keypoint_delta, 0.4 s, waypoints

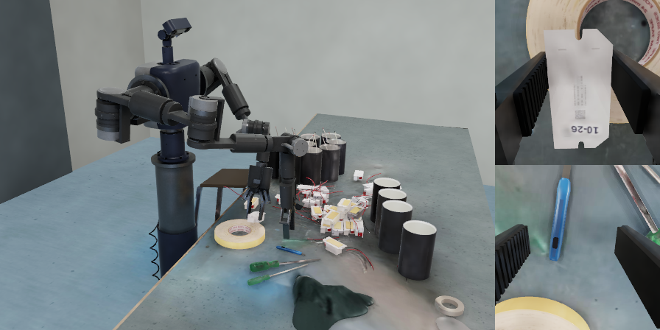R 146 797 1495, 5 100 -2, -33 0 -95, 60. L 27 806 1641, -14 94 -31, -91 0 42, 42. Camera 885, 0 34 94, 100 0 0

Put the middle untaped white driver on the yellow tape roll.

R500500500501500505498500496 L496515494504499499496499502
